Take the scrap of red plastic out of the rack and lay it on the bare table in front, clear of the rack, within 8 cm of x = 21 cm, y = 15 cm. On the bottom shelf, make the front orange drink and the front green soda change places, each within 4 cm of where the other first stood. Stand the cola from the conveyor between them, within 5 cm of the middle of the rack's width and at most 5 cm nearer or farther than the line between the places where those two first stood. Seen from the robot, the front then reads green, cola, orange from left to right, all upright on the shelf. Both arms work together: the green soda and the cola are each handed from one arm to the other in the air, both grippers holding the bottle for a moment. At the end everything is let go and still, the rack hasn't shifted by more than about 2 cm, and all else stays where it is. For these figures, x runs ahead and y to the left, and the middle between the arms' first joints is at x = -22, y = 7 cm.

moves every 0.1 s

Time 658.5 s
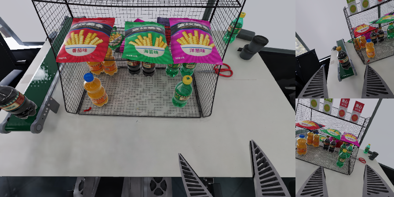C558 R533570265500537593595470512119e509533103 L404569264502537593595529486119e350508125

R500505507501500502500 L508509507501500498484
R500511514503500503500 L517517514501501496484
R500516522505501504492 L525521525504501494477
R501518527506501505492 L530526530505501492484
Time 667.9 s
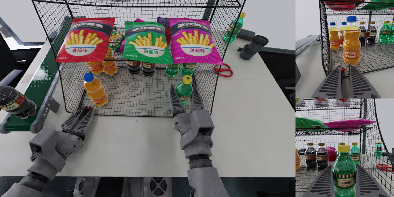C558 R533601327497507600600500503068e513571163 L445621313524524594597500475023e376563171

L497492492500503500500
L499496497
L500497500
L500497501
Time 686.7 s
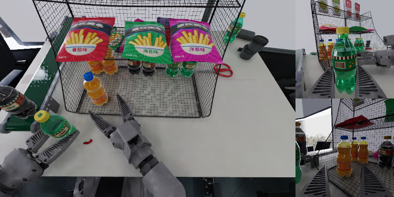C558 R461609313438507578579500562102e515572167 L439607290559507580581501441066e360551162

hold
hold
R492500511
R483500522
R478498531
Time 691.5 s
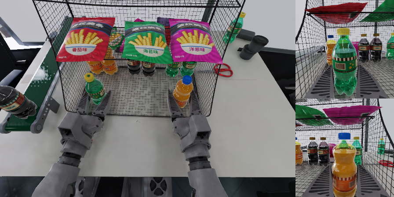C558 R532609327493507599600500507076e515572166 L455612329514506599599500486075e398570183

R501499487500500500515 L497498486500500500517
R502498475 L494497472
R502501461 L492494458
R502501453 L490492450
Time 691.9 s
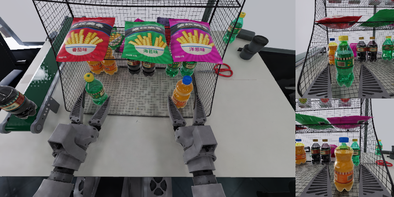C558 R533606316493506600600500507090e515570156 L453608318514505599599500486091e393570171

R495501451499499500500 L488492446
R487501451499497500500 L486491445
R473502459499491501500 L478488450
R461503467499486501500 L471486454498499501500
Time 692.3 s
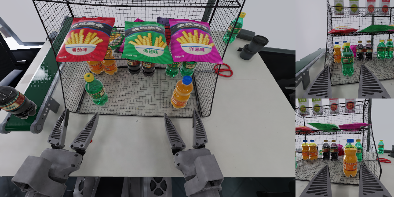C558 R526606300484506599599500516090e516567142 L446602298514505599599500486091e384565153

R455502474499485500500 L464485461
R453501477499485499500 L460485465498499500500
R453501478500484499511 L458483470499499500500
R453501479500484500511 L458481474
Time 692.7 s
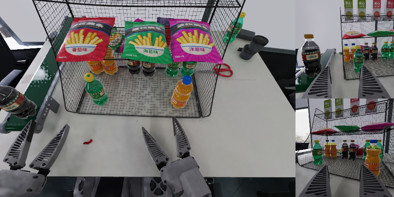C558 R507605291463506593593500537098e520565137 L428594286511506599599501489091e373554140

R453502479499485500506 L456481484500499499511
R453502478499485500500 L454483491500499499511
R455501479499485500500 L455485501500499500505
R457501480499486500500 L457487508
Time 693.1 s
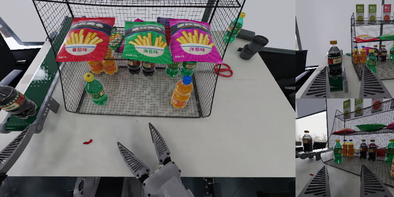C558 R489605282444507583583500556100e524565136 L408588285509506599600501491101e363544135

R465501485500489500500 L467491513
R472500489500491500500 L477495514
R485501494500495500500 L488498509
R495502498 L497497503
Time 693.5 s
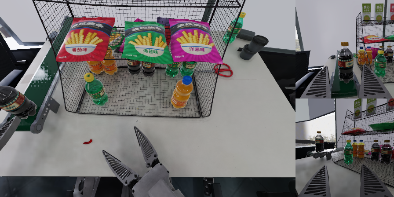C558 R480605279436507577577500564100e526565137 L399587289509506599600501491101e359541137

R498502499 L501497501
R497501499 L501497501
R497501499 L501498500
R497501499 L501497500
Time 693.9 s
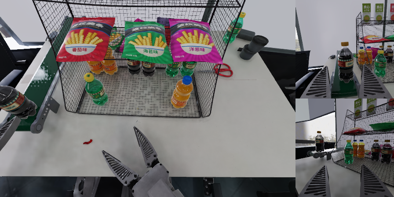C558 R480605279436507576577500564100e526565137 L399587289509506599600501491101e359541137

L500497501
hold
hold
hold
L502500513
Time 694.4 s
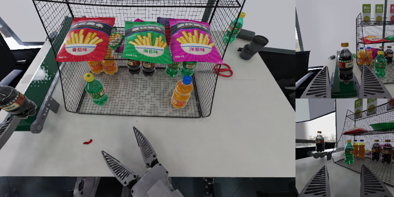C558 R479605279436506576576500564100e525565137 L399586290509506599600500491101e359542138

L503500526
L503501535
L503500539
L503500534
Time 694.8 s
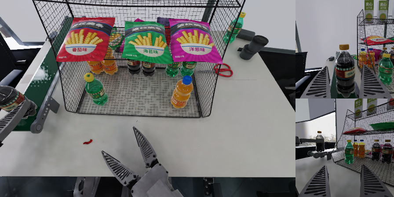C558 R479605279436507576576500564100e525565137 L401586303510506599600501490101e360547146

L502499528
L501501515499499500460
L500501505499499500460
L500503501499499500481
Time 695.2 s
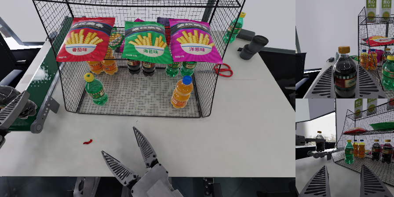C558 R479605279436507576576500564100e525565137 L401585308509506599600501491069e361549151

L500503500499500500492
L500503500499500500493
L500503500500500500493
L500503500
L500502500
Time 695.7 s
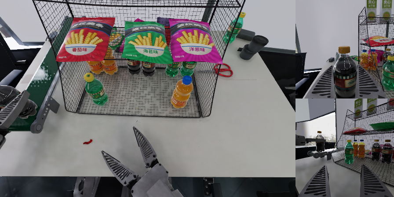C558 R479605279436507576576500564100e525565137 L401585308509505599600500491069e361549151

hold
L500502499
hold
L503490498
L505478496499501500490
L522480483500506500490
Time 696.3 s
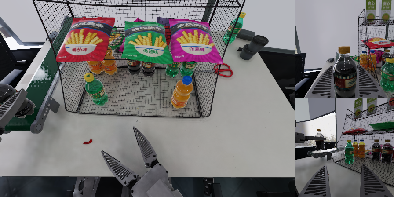C558 R479605279436507576576500564100e525565137 L403582307510507599599500490069e359547149

L539490470501511500490
L547497466501513500490
L549496468501514500490
L552500477501514500490
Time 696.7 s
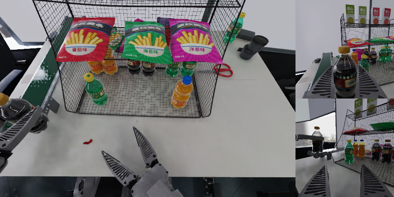C558 R479605279436507576576500564100e525565137 L423583294528508596596500471069e357543146

L554502485502514499490
L554503496502513499490
L553503504502512500490
L552505510502512500490
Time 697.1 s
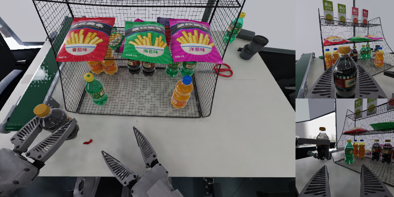C558 R479605279436507576576500564100e525565137 L446588290547508588588499453069e359548152

L551507512502512500490
L550506513503511500490
L549505513503511500490
L540503512502509500490
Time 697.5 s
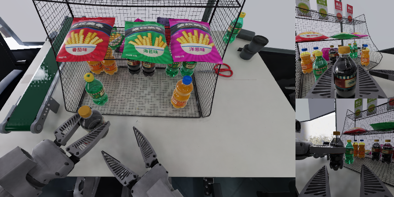C558 R479605279436507576576500564100e525565137 L467594293561508579579500439069e365556163

L530500512502506500490
L516497508502503499490
L504495505
L500493502
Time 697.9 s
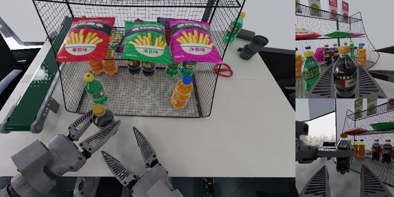C558 R479605279436507576576500564100e525565137 L473596295564508577577500436069e368558168

L500491501
L501492501
L501492501
L500494501
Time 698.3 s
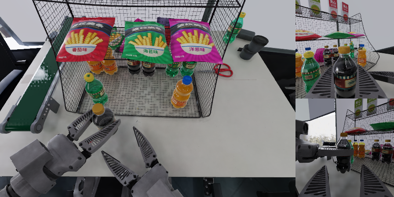C558 R479605279436507576576500564100e525565137 L473595295564507577577500436069e368558168

L500496501
L500498501
hold
hold
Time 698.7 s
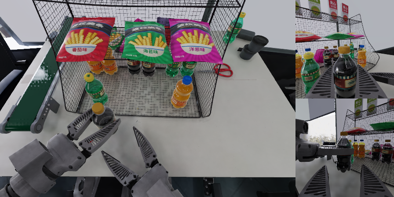C558 R479605279436507576576500564100e525566137 L473594295564506577577500436069e368558168

R491500511
R481500523
R475499531
R473499534
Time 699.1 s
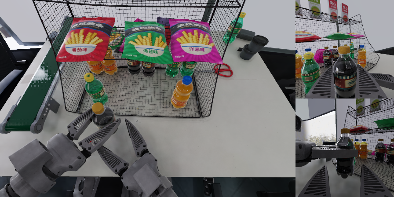C558 R471606287435507576576500565100e522568143 L473594295564506577577500436069e368559168

R477498530
R482497525
R491498514500501500460
R498499506500501500460
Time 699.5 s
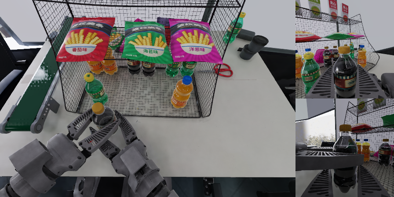C558 R465605295436507577577500564075e519570150 L473594295564506577577500436069e368559168

R500500501500500500480
R499499500500499500492
R499499500500499500492
R499499499500499500492
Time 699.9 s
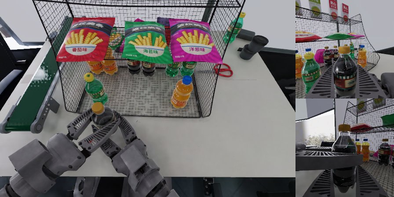C558 R465605295436507577577500564069e519570150 L473594295564506577577500436069e368558168

hold
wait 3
L500500499499500500538
L499500498499500500538
R509500512500503500490 L486502483499500501524
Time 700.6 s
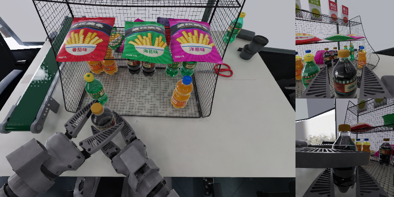C558 R465606295436508576576500565069e519570150 L474592295564505577577500436102e368558168

R519501523500506501490 L473505468
R531503537501510501490 L472506462
R537503545501512500490 L475507464
R538501549501512500490 L486507477
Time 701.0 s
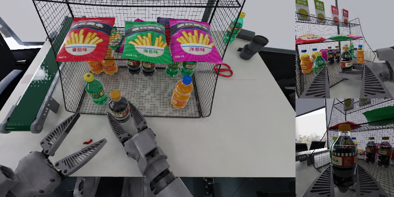C558 R477608309446508584584500554069e517571158 L462593283564506577577501436105e360551158

R538502549501511500490 L496506490
R535504544501510500490 L499503498
R531502539501510500490
R519505525501506500490
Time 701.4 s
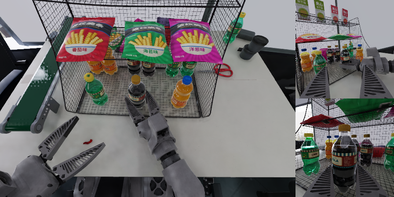C558 R490611325458508590591500542069e516572170 L462594281564506577577501436105e360550157

R509508513 L499502499
R505505506
R503499503
R502498501
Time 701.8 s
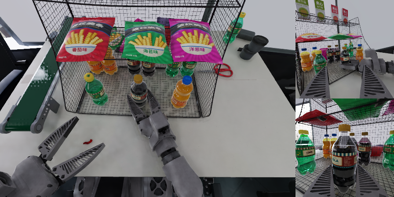C558 R491613327459508591591500541069e516572173 L461594281564507577577501436105e360550157

R502498501
R503498501
R503498501
R502499501
hold
R501499500500501500523
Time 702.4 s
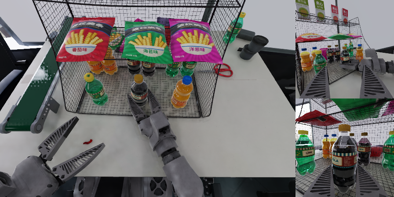C558 R491613327459507591591500541072e516572173 L461594281564507577577501436105e360550157

R501499499500501500523
R506499487500500500516
R511499475
R515498463
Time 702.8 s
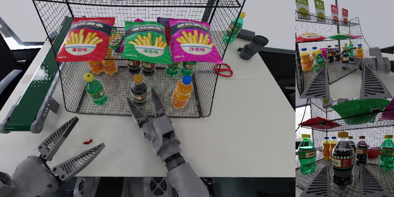C558 R494610323459506591591499541091e517572169 L461594281564507577577501436105e360550157

R517499457
R515501461
R511502468
R505504481
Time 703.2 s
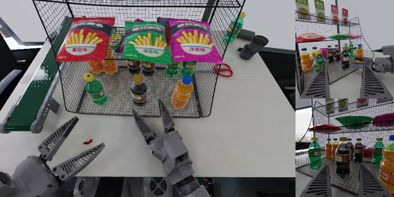C558 R500608309459506591591499541091e519571155 L461594281564507577577501436105e360550157

R501505492
R500503498
R500502498
R500502498
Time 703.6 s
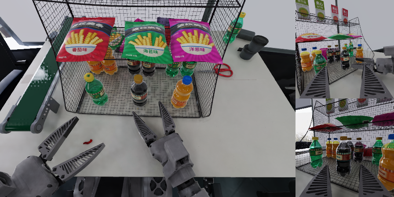C558 R500609308459506591591499541091e520570153 L461594281564507577577501436105e360550157

R500502499
hold
hold
hold
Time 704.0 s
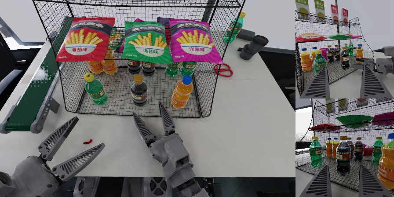C558 R500609308459507591591500541091e520570153 L461594281564507577577501436105e360550157

hold
hold
hold
hold
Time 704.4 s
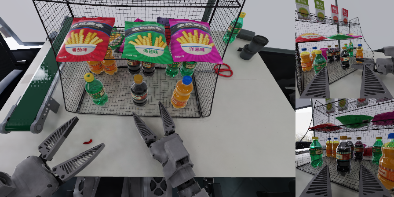C558 R500609308459507591591500541091e520570153 L461594281564507577577501436105e360550157

done
